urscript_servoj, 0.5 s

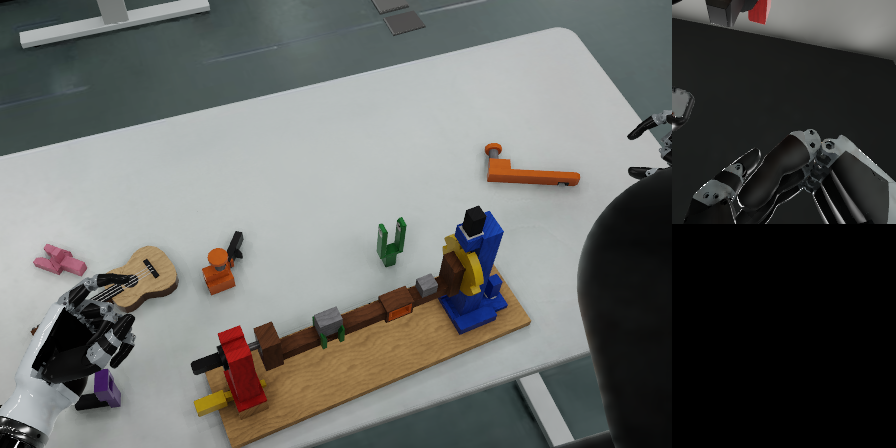R joints 61 -75 -18 95 -24 -33 32, 442 -318 204, 43 90 -7, 89 -41 20, 40, tips -46 119 180, -50 180 197, -52 124 145, -72 130 134, -91 136 124. L joints -1 36 -74 -72 32 -41 -19, 387 287 220, 16 -73 66, 98 4 -19, 46, tips 51 105 186, 54 186 196, 55 125 144, 76 130 135, 96 133 126. Camera -14 172 858, 56 -15 -82, -26 -97 0
servoj([1.0654, -1.3091, -0.3097, 1.6652, -0.4227, -0.5813, 0.5656]) # right
rq_move(144) # right
set_thumb([-0.046, 0.119, 0.180]) # right
set_index([-0.050, 0.180, 0.197]) # right
set_middle([-0.052, 0.124, 0.145]) # right
set_ring([-0.072, 0.130, 0.134]) # right
set_little([-0.091, 0.136, 0.124]) # right
servoj([-0.0220, 0.6219, -1.2893, -1.2575, 0.5662, -0.7151, -0.3237]) # left
rq_move(128) # left
set_thumb([0.051, 0.105, 0.186]) # left
set_index([0.054, 0.186, 0.196]) # left
set_middle([0.055, 0.125, 0.144]) # left
set_ring([0.076, 0.130, 0.135]) # left
set_little([0.096, 0.133, 0.126]) # left

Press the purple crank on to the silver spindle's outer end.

rq_move(135) # right
set_thumb([-0.046, 0.120, 0.180]) # right
servoj([-0.0750, 0.6707, -1.2779, -1.1811, 0.7868, -0.7302, -0.3944]) # left
rq_move(113) # left
set_index([0.054, 0.185, 0.196]) # left
